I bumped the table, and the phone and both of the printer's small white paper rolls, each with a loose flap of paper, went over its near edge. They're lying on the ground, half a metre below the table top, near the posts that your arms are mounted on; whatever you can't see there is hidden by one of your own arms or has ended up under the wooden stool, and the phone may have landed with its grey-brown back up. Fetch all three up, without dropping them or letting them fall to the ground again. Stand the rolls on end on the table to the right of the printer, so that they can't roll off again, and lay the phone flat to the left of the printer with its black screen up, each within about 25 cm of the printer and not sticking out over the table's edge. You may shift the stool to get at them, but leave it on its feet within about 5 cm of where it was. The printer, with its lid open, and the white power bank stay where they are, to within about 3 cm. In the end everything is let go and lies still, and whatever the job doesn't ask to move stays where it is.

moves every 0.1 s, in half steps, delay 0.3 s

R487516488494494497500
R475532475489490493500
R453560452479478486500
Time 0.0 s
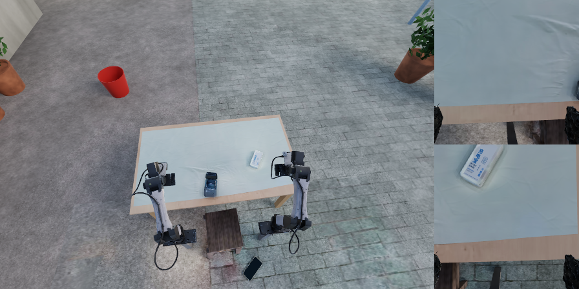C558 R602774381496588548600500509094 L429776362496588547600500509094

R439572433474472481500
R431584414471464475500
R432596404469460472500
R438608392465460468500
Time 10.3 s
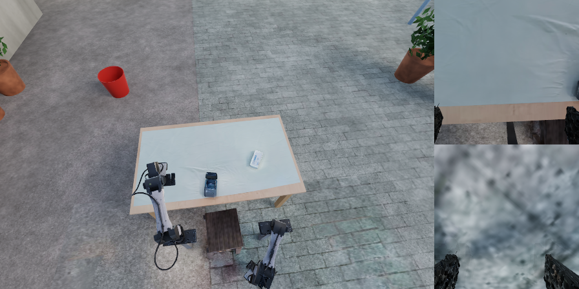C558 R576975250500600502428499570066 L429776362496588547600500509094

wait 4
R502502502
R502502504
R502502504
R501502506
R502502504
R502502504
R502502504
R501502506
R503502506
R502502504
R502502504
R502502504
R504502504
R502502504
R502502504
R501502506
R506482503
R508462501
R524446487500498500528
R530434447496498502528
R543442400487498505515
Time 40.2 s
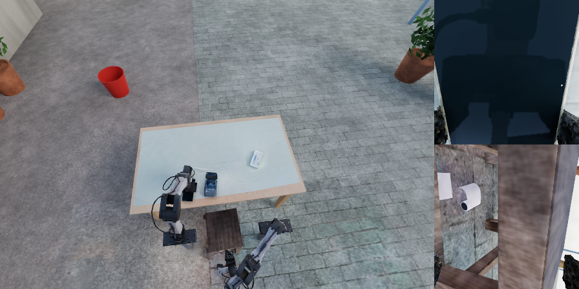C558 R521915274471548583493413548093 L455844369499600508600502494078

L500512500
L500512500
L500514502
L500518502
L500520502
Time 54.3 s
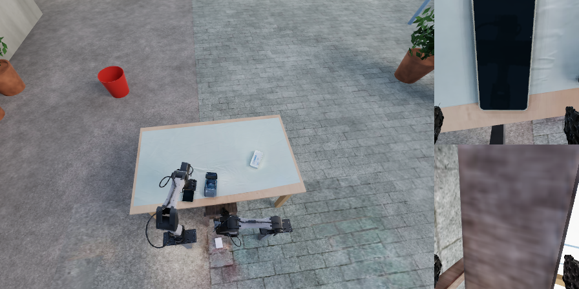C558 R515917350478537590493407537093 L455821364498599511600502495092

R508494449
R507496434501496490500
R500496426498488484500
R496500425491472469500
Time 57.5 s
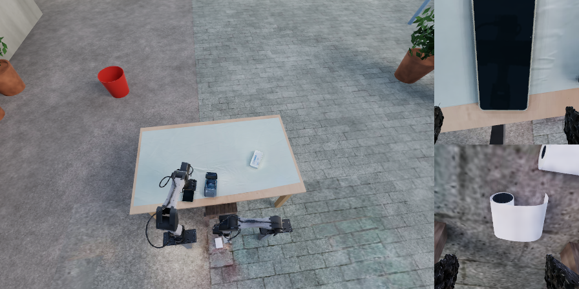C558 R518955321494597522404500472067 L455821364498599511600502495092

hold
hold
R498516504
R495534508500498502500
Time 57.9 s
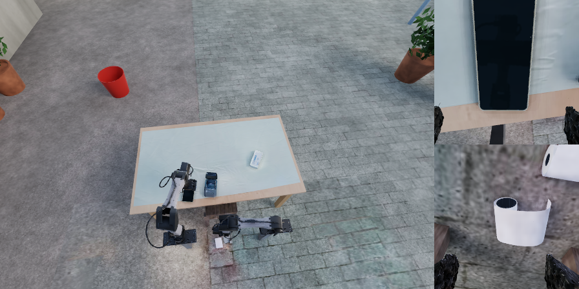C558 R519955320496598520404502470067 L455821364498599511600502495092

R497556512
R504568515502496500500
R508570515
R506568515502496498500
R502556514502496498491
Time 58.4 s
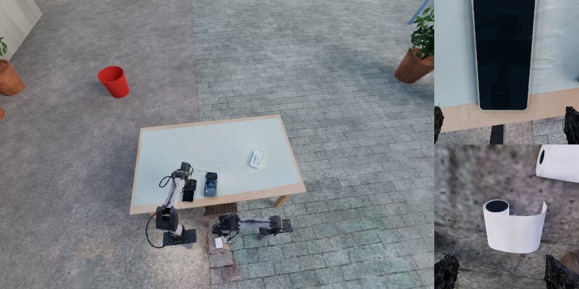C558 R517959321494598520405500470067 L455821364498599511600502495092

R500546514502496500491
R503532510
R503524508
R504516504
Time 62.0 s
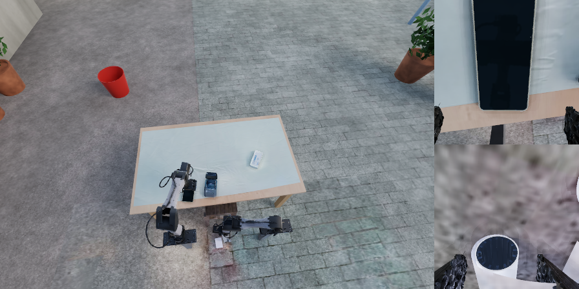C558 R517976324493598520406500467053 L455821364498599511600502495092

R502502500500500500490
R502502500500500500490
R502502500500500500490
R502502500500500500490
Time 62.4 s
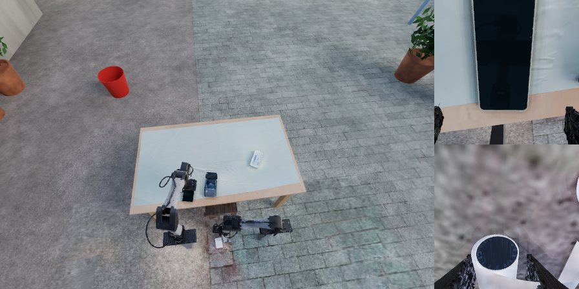C558 R517976324493598520406500467038 L455821364498599511600502495093

R502502500500500500490
R502502500500500500490
R502502500500500500495
R502502500500500500495
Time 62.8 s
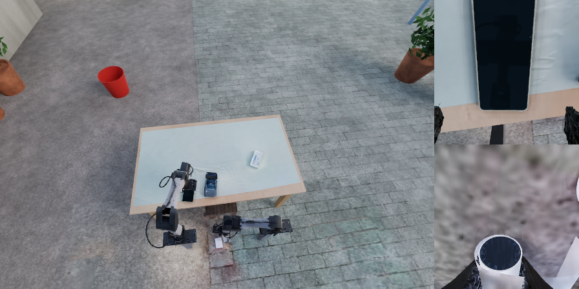C558 R517976324493598520406500467026 L455821364498599511600502495093

R502502500500500500495
R502502500500500500505
hold
hold
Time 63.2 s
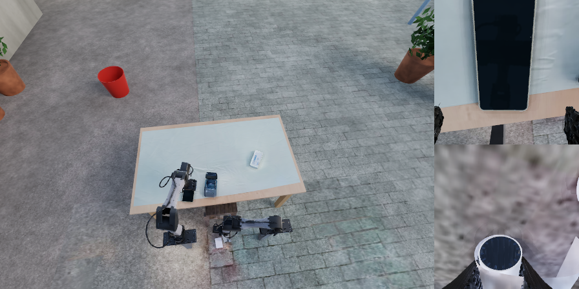C558 R516976324492598520406500467025 L455821364498599511600502495093

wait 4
R504502498
R504502498
R504502500
R504502498
R506502499
R506502499
R504502498
R506502499
R506502499
R506502501
R506502501
R506502499
R506502499
R506502501
R504502500
R504502498
R504502498
R503484494
R499466488
R489418477496504500500
R475372469494510497500
R430308460489522507500
R341258460487534529500
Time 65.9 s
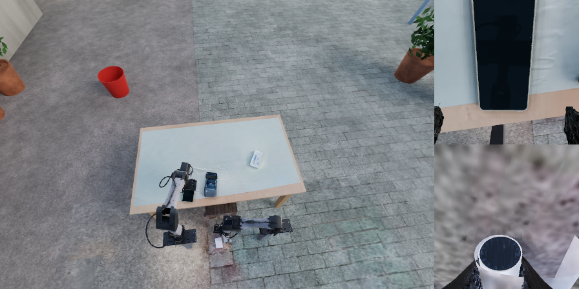C558 R520976323493598520406500467025 L455821364498599511600502495093

R295228461483548544500
R307222460479556546500
R357232464475558541500
R407242465474558535500
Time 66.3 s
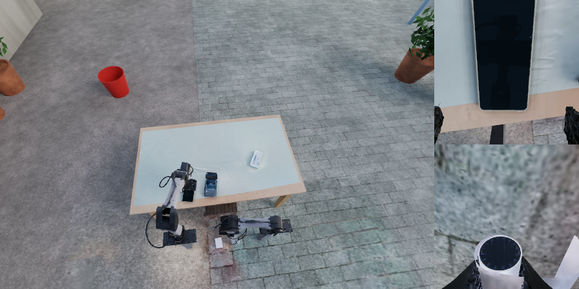C558 R538961319511598519405516473025 L455821364498599511600502495093

R429246470473556539500
R427242472475554545500
R415236470475552558500
R413230470474550566500
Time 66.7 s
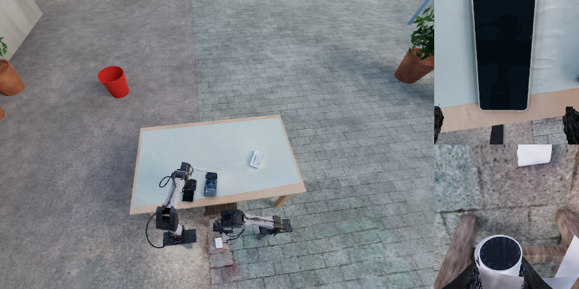C558 R521921315496599511400496500025 L455821364498599511600502495093

R427230466470548569500
R442234463466544571500
R455238485463550578500
R465240504460556584500
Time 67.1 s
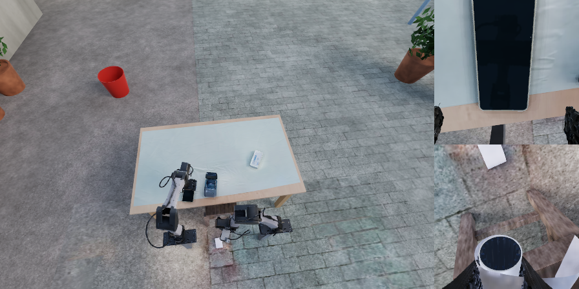C558 R516888313478597506406477525025 L455821364498599511600502495093

R473256547460564588500
R472266583461572594500
R479296618463580592500 L516506482496506504500
R481312633465580595500 L531514461491510509500
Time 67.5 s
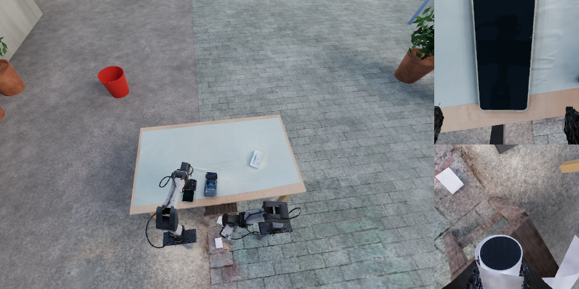C558 R514859312453588504422457546025 L455821364498599511600502495093

R482340657465584595500 L555524424484522514500
R484358675469586595500 L565534389475528521500
R491370684471586597500 L571538353471534529473
R495380685475584598500 L571538335468536533473
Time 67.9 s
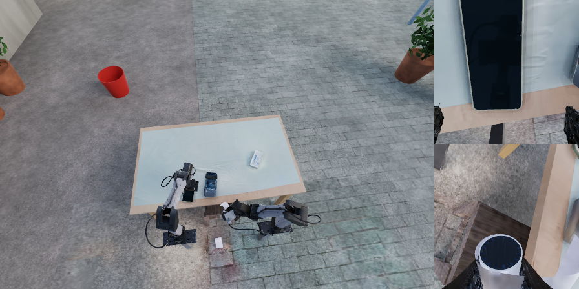C558 R516838334431570521472448581025 L459821363499599511599503489093

R509386684478582602500 L562546326470538537485
R519384685486580607500 L550552326471540539500
R520396663496570604500 L542576342477542540500
R526418644504562593500 L540598356481546540500
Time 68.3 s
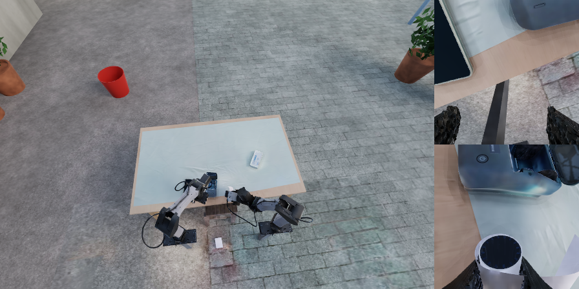C558 R520837360433560544523460589025 L475826346492600503594508466067

R519440599508544571500 L538634381486544539500
R520460569510532553500 L543654406490544531500
R515468542510522535500 L543672442492536519500
R515480528507516523500 L542684465492530513500
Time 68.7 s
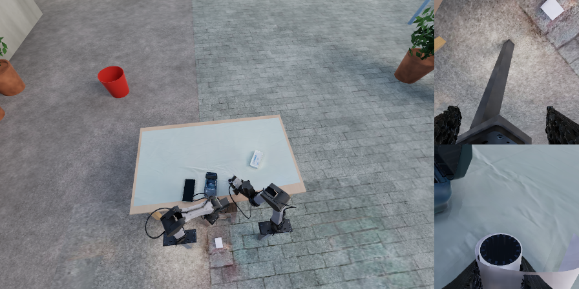C558 R526838385435542564565487575025 L488835319477597497576516437065

R514486520503512512500 L534692482491526507500
R512492515501510506500 L532696487490528503500
R513498513498510504500 L537694494488530497500
R513502513496510502500 L544694499487530490500
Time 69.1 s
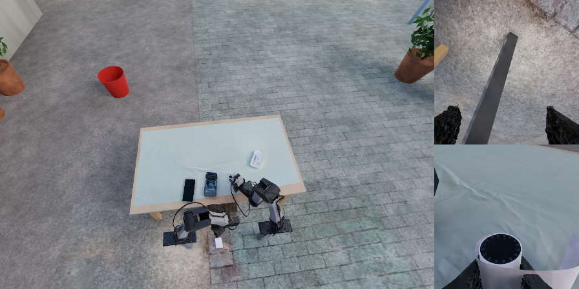C558 R527838391435526572574499567025 L496860306463593500556522420065

R513506512494510499500 L538696500487530487500
R513510512492510497500 L528696497486530484500
R513512512492510497500 L521696494486532482500
R513516512491510495500 L517696492486534478500
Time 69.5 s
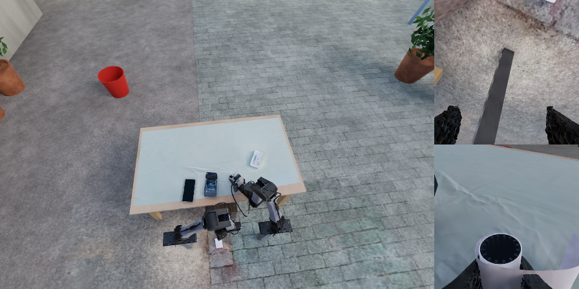C558 R527838392435521573574500567025 L500891305460592500544519412065

R513516512491508495500 L511686489486534478500
R513516512489508495500 L501676488486532480500
R513516510489508495500 L491650487490524485500
R513516510489508495500 L483626486491518491500
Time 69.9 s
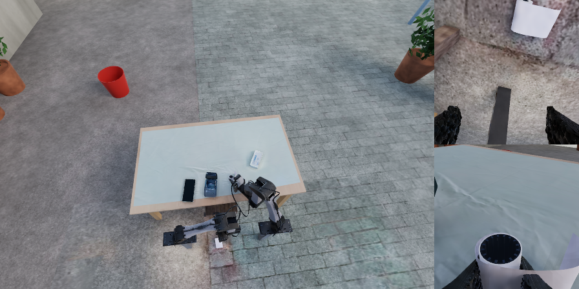C558 R527838392435519573575500567025 L506926306470596501531511405065

R513516510489508495500 L476590485492512497500
R513514510489508493500 L472566485492508501500
R513514508489508493500 L466538484491504505500
R513516508489508493500 L460526483491504507500
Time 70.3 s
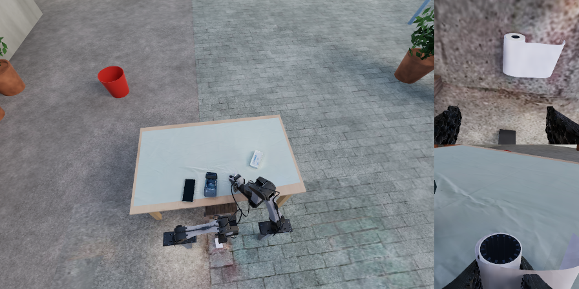C558 R527838392435519573575500567025 L509948306480598502521506402065

R513516508489508493500 L454518483493502509500
R513514508489508493500 L452518482493502511500
R513514508489508493500 L450518482493502511500
R513514508489508493500 L450518482493502511500
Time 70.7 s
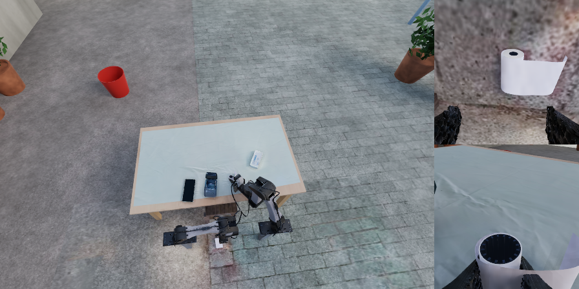C558 R527838392435519573575500567025 L511953306484599502519505402065

R513514508489508493500 L453514485493500511500
R513516508489508493500 L469508488495500508500
R513514508489508493500 L483500494
R513514508489508493500 L488498497
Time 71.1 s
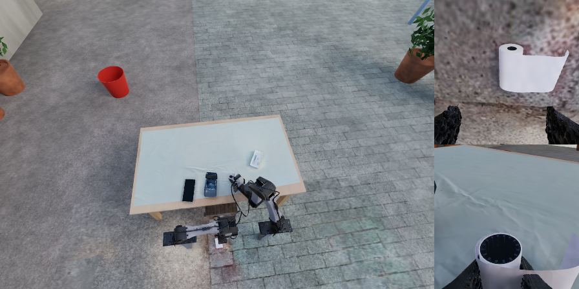C558 R527838392435519573575500567025 L508954305482598501518504402065

R513514508489508493500 L490498499
R513514508489508493500 L492498499
R513514508489508493500 L494498499
R513516508489508493500 L494498499
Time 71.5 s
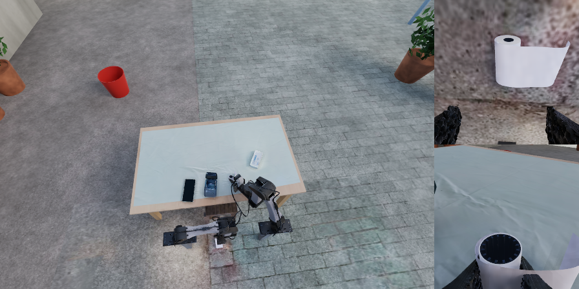C558 R527838392435519573575500567025 L506955304481598499518503402065

R513516508489508493500 L496498500
R513514508489508493500 L496498500
R513514508489508493500
R513514510489508493500
R513516508489508493500
R513516508489508493500
R513514508489508493500
R513514508489508493500
R506510505494504497500 L502516500
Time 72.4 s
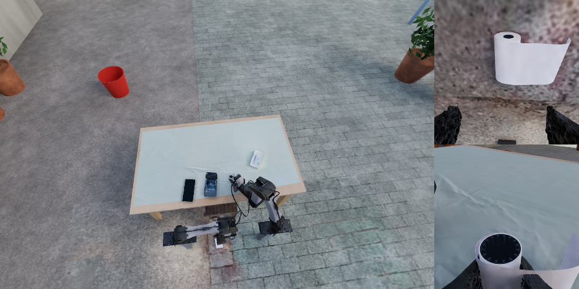C558 R527838392435519573575500567025 L506955304480598499518503402065

R498504502500500500500 L502534500
R498502502 L498556500500502502500
R502508500 L500570498
R502508496496500498535 L502570498
R502506496496500498535 L502568498500504502500
R506470497502500502520 L502556496500504502492
R500500500500500500500 L500500500500500500500
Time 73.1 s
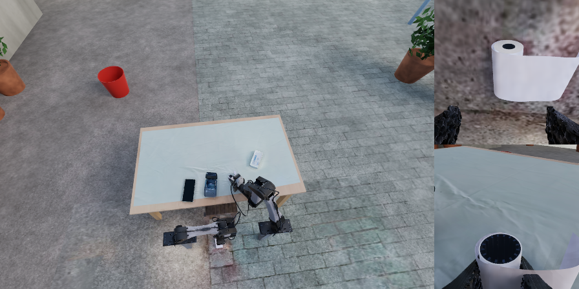C558 R526839393435519573575500567032 L505964304479598499518503402065

L500500500500500500504
R500496500 L510496503500500498507
R500496496 L537502508501500490500
R500494496 L538502506501500490500
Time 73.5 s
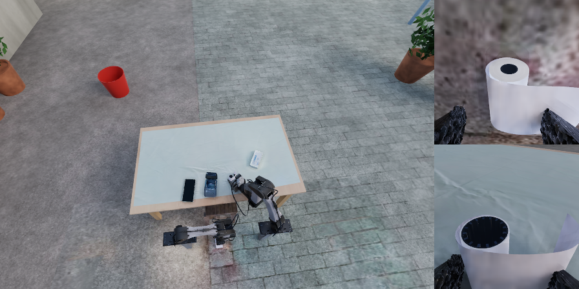C558 R528842394437521574576502565059 L503971303477597499517503402059

R498492496 L526502505501500492500
R499490494 L524500505501500492500
R501488494 L526500505501500492500
R501486494 L524502505501500494500
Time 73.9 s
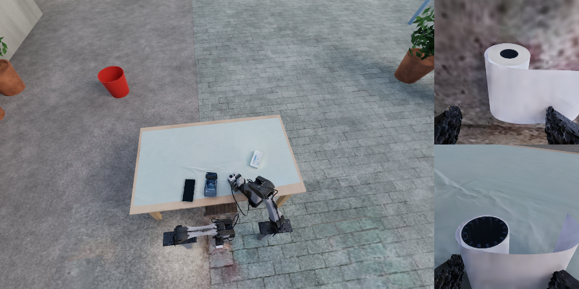C558 R528842394437521574576502565059 L502970303476597499517503402065

R501484494 L524502505501500494500
R501482494 L518500504
R501480494
R500476496
R498474496
R501468494500498500516 L498508498500502500492
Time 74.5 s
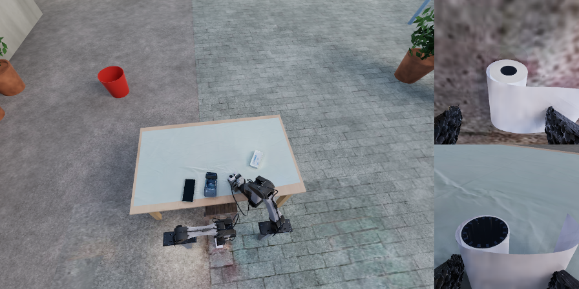C558 R528842394437521574576502565059 L506970304479598499518503402065

R503464492498498498516 L498516498500502500492
R501454488496498498509 L500524498
R499442488498496498500 L494530495500504500500
R512418485498498498500 L483528492
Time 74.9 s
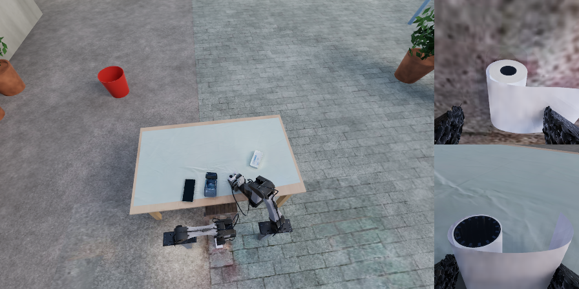C558 R530842394438522575577502563070 L506971304479598499517503402059

R522388486502500502500 L477524491499504506500
R537362494505506507500 L479518492499504506500
R547344507509512511500 L483514492499504506500
R563360513505518509500 L483508492499504508500
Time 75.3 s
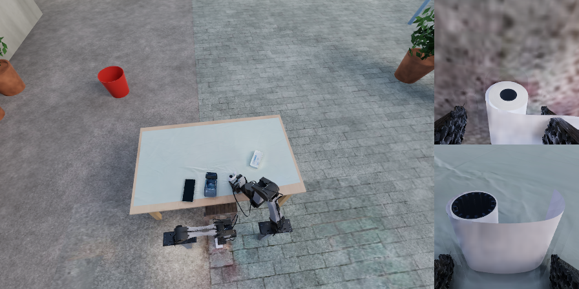C558 R533843391441534573578502563074 L508974304482598500517503401057

R573382510500522504500 L481506492499504508500
R583398511494526501500 L477504491499502510500
R587404514492530501500 L473504491499502510500
R596398523492536503500 L473504489499502510500
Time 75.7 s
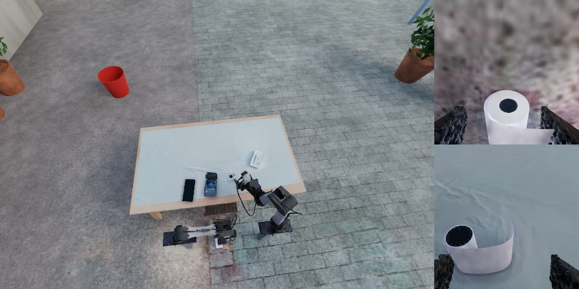C558 R542829392447536577583502556074 L509976305483599500516503401057

R603388532494540503500 L477504491499502508500
R623384538492546501500 L483504494
R638386540490552499500 L492502499
R645390538492550497500
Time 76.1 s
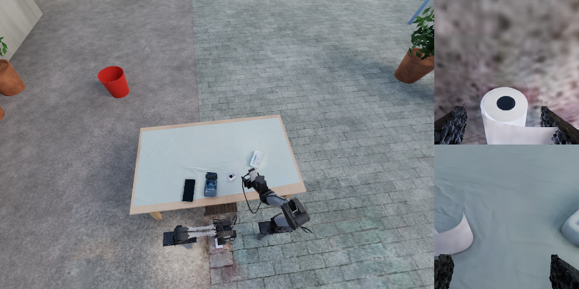C558 R557826394461549578590503543074 L507976304481598500515503401057

R643396534494546497500 L506498503
R620402526500534498500 L506498503
R598408523506524499500 L504498502
R563416515510512497500 L504498502
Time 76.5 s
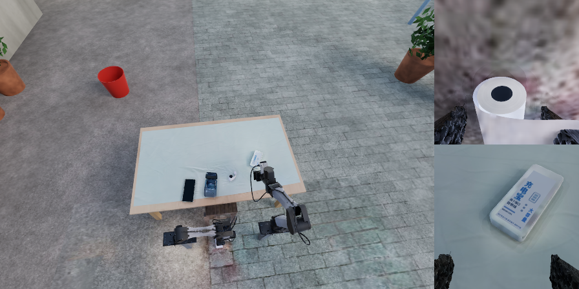C558 R579820402485562577598502517074 L505976303479598499515502401057

R539414514516506498500 L504498502
R513408513524498501500 L504498502
R500404514528496501500 L504500502
R494400515530496501500 L504498502
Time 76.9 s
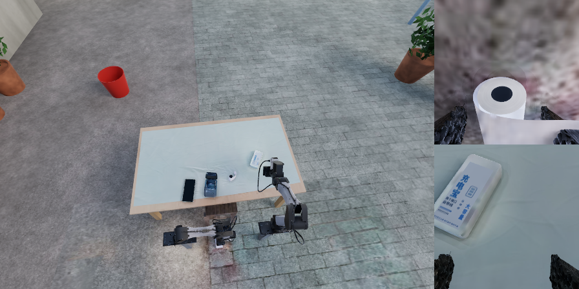C558 R596819404500571571600500500074 L505976303479598499515502401057

R492400515532494504500 L504498502
R492398517532496504500 L504500502
R492398517532496504500
R494402515532496502500
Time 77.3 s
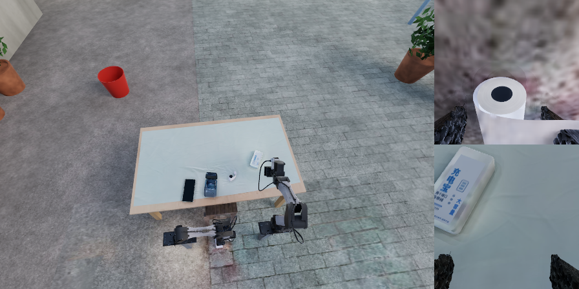C558 R598820404501573569600499499074 L505976303479598499515502401057

R495416508528496501500
R498436504522498500500
R500454504516500502500
R500472504510500501500
